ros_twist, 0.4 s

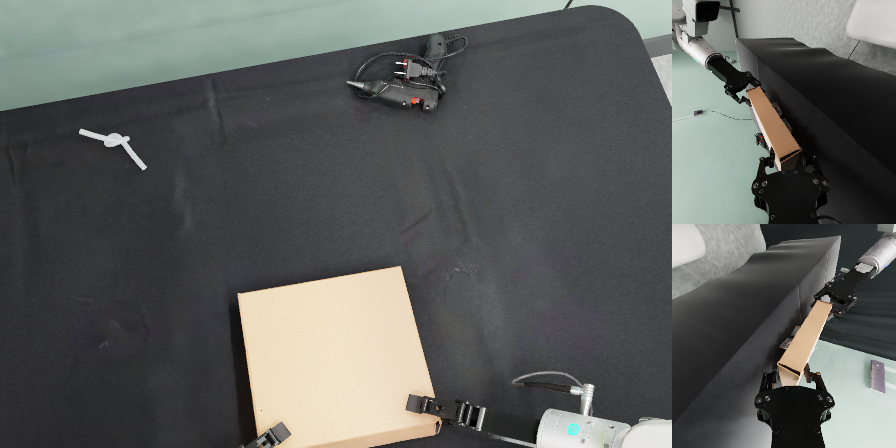R 302 -94 52, 45 74 -50, 15 49 86, 47. L 302 94 55, 43 -75 -50, -14 49 -86, 48. Camera 173 42 976, 37 -8 -92, -21 -98 0

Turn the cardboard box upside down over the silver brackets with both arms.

right_twist: {linear: {x: -0.009, y: 0.004, z: -0.024}, angular: {x: -0.03, y: -0.16, z: 0.02}}
right_gripper: {position: 0.047}
left_twist: {linear: {x: -0.010, y: -0.003, z: -0.026}, angular: {x: 0.05, y: -0.16, z: -0.01}}
left_gripper: {position: 0.047}
